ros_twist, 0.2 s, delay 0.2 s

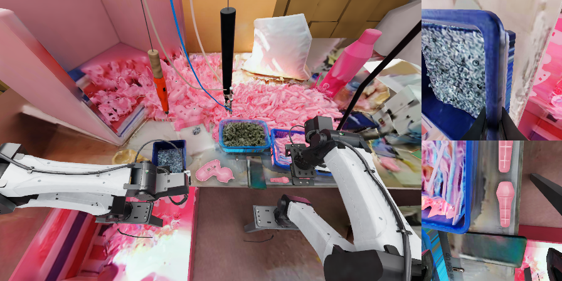R 156 -339 137, 18 -4 -98, -98 0 -18, 97. L 126 146 96, 54 11 -83, -82 -13 -55, 10. Camera -85 -48 663, 56 3 -82, 3 -100 -2

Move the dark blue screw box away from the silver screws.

right_twist: {linear: {x: 0.000, y: 0.000, z: 0.000}, angular: {x: 0.00, y: 0.00, z: 0.00}}
right_gripper: {position: 0.098}
left_twist: {linear: {x: 0.001, y: 0.002, z: -0.001}, angular: {x: 0.01, y: 0.00, z: 0.02}}
left_gripper: {position: 0.000}
